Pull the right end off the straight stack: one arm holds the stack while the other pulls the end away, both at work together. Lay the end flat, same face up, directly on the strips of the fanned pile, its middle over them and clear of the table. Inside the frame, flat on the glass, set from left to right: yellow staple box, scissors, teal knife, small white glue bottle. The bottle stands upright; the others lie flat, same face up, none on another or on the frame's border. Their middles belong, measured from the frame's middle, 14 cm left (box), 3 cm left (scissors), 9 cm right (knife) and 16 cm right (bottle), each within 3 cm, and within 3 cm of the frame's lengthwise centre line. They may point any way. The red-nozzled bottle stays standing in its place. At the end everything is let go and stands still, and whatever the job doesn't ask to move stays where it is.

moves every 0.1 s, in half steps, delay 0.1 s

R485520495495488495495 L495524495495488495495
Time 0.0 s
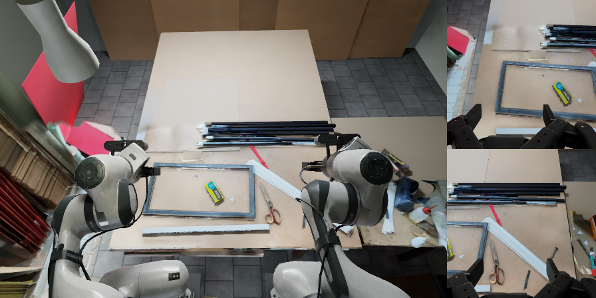C557 R572701364503585552600498498089e556658211 L417703363501587549600500500089e438657214

R468542493489478490495 L489548490489476490495
R442576487482462486488 L480584486482460484487
R429592486479452480491 L478598485479450480490
R420604482476446477484 L476608483479446478483
R418604484476446475490 L477606483479446478490
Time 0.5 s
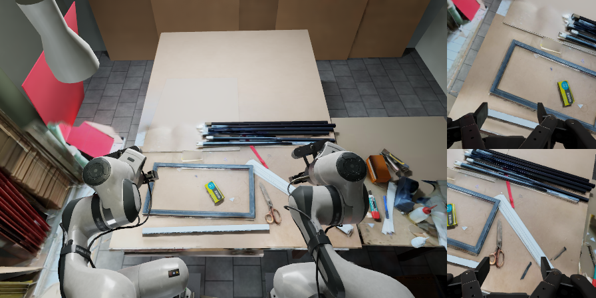C557 R559717360500592540594487531073e562655215 L413721359499593536594488533074e443652220

R418606484476446477483 L477606483479446478482
R419606486474444477490 L476608483476446477491
R420606484476444477483 L479608482476446477483
R420608484476444477490 L481608480476446477491
R430612479476444477491 L489608478479446478490
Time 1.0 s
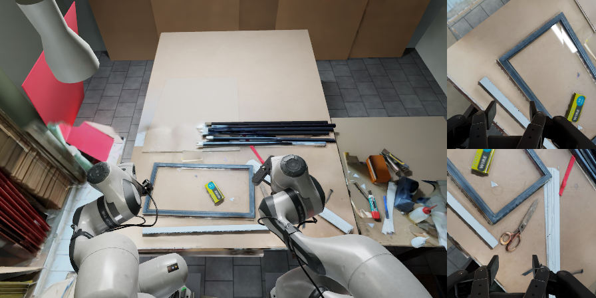C557 R537745355506598518561482577048e568640236 L408750353508598516562483577050e444638241

R439616477474446475500 L490608474479446478500
R457620473476446475500 L495608470479446478500
R468624468476444477500 L499606469476446477500
R489618463479452480500 L505600470479452480500
R502608465482462484500 L507594470483458481500
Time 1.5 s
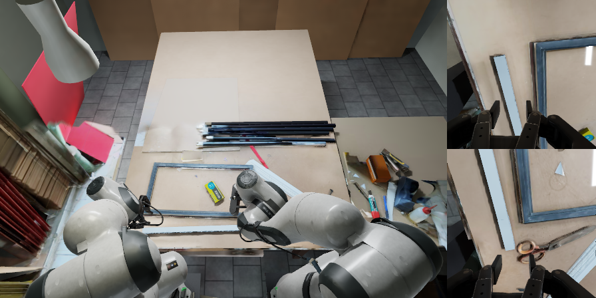C557 R525780345524597501508497600043e554629273 L407780343525597501509497600043e432629272

R508580473492480492500 L509574475492476492500
R510560479 L508558480
R508526492 L505526495
R503510495 L503508497
R499498504 L499498502
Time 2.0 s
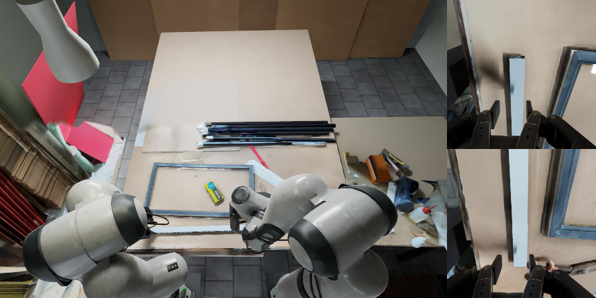C557 R527793340527596500499500600043e546631290 L409792339529596500499500600043e423630289

hold
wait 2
R505520503 L496520501
R512540506 L493540504501502498500
R508550506 L493550506
R501542506 L497542507
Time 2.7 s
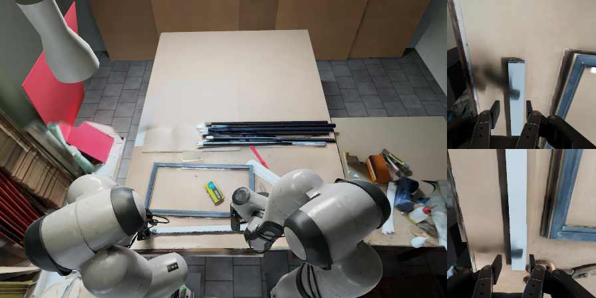C557 R529797340528596500499501600043e545632294 L408797339530595500499500600043e421632294

R497522503 L499524504
R498516500 L500516502
R500510500502502500484 L499508502500500500485
R499506502502502500484 L501504504500500500485
R498502500500500500474 L498502500500500502475
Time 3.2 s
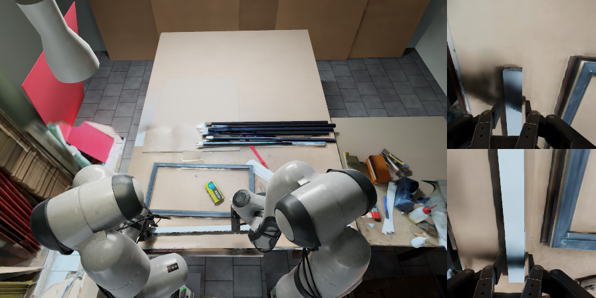C557 R529802341528596500500500600029e542635302 L408802339530595500500500600030e418635303

R500500500500500502484 L500500500500500502485
R500502500498500500473 L500500500500500500473
R500500500500500500477 L502500500500500500476
R502500500500500500477 L502500500500500500476
R502500500500500500477 L500498500500500500476
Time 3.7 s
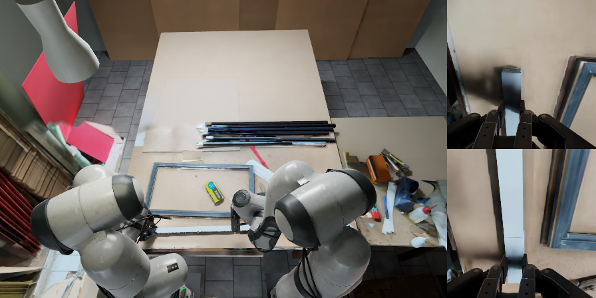C557 R529802341528596500500500600023e542635302 L408802339530595501499500600024e418635303

R508500500
R514500499
R516498500
R516498498
R512488499 L494500501
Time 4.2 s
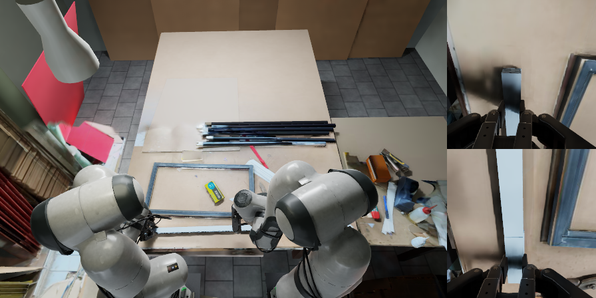C557 R530802341527596500500500600023e543635301 L408802339530595500500500600024e418635302

R510476500 L494500501
R525460500 L494500501
R533450499
R526468496
R510490498
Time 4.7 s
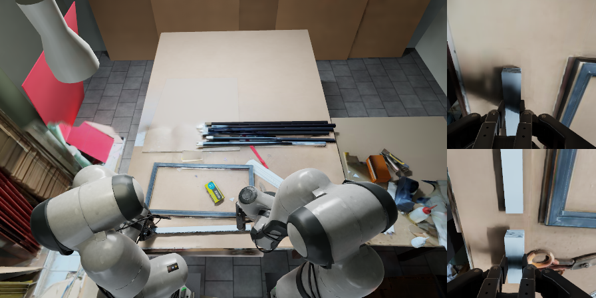C557 R535795341528596501500499600023e547631293 L407802339530596501499499600024e418635302

R498506499
R499504502
R499498502
hold
hold
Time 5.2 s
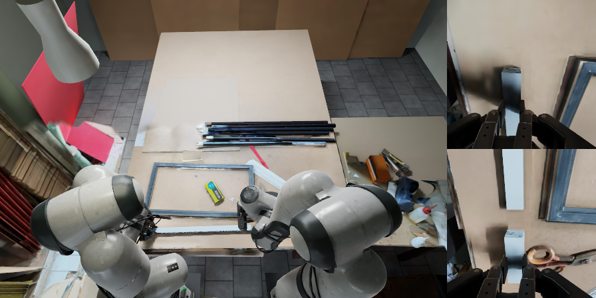C557 R535794341528596500500500600023e548631290 L408802339530595501500500600024e418635302

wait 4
R505478503500504500490 L500500500500500500519
R508458506500508500490 L500500500500500500519
R535446535500520500490 L500498500500500500519
R556456557498532500490 L500498500500500500511
R582474586498538500490 L500470500
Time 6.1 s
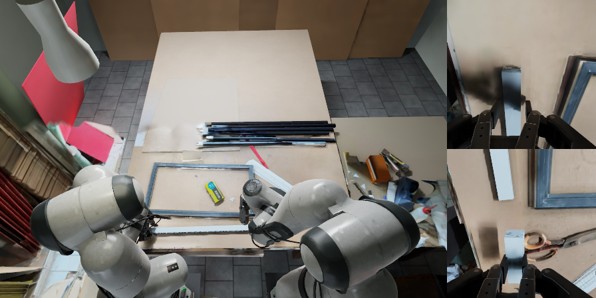C557 R542785347528596497515499599023e552630285 L408802340530595501500500600043e420634299

R583484592498538500490 L502442501
R582494590498540500490 L534418521502514501500
R583498592498540500490 L568416536501530504500
R583508594498540500490 L601444563499542506514
R581516592498540500490 L609468573501548506514
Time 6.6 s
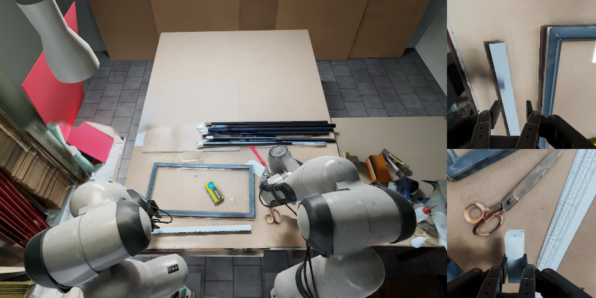C557 R564783371524596487550499586023e554633298 L419785347527596496519498598046e427630286

R567538575498532500490 L615494580501550506521
R553552560498524500490 L613500580502548508511
R523560528500512500490 L613500580504548507515
R509556514 L613500580503550505507
R498540500 L613506580501550506506
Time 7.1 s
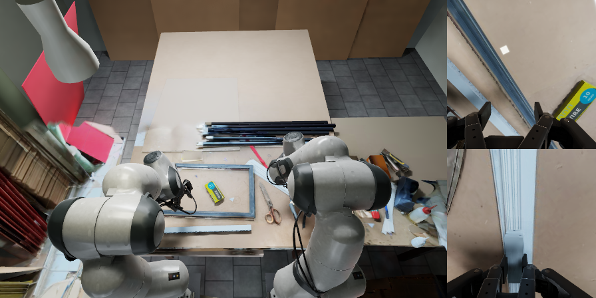C557 R575793383521596482565500576023e554641316 L447783366519598489559498581070e432632295

R500528502 L611510581501548506500
R503516503 L602520575501540506500
R505512503 L593528567501532506500
R505508503500500500521 L555544543501516504500
R505504503500500500521 L526554523
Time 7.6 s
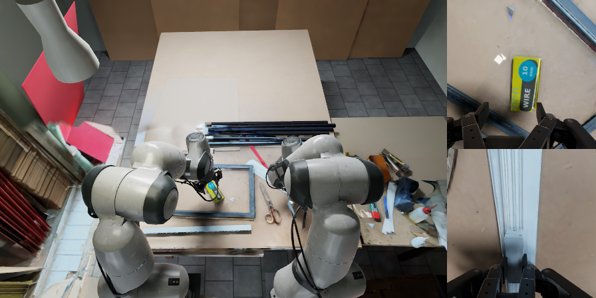C557 R574799382521596482565500576023e553643320 L475789385510598485584500554073e436640314

R503502503500498500521 L497536505
R500502502500498500513 L500510502
L504492501
L501496498
hold
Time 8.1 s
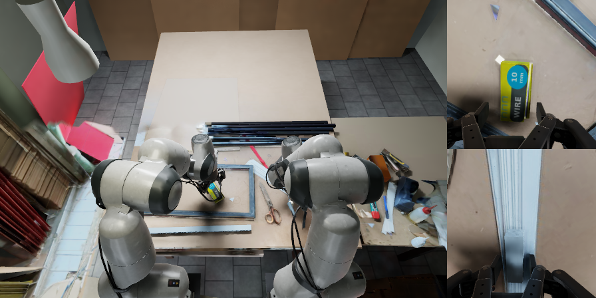C557 R574799383521596482565500576044e553643320 L475794385510598486584500554073e437643320

hold
hold
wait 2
R502476500 L501520504500506500500
R504452499 L501542506500512500500
R541430490500508502500 L501550506500508500500
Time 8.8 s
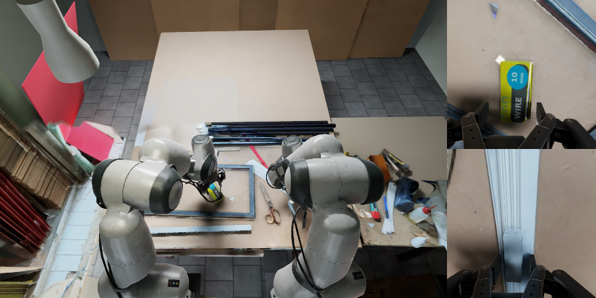C557 R575795384521596483565499576044e555642318 L475797385509598485586500551073e438644322

R574428481500518502500 L499540506
R611454476503528503500 L499518502
R618472477505532503500 L500512502
R622490478505534503500 L500508502500500500480
R623494480505534503500 L499506502500500500480
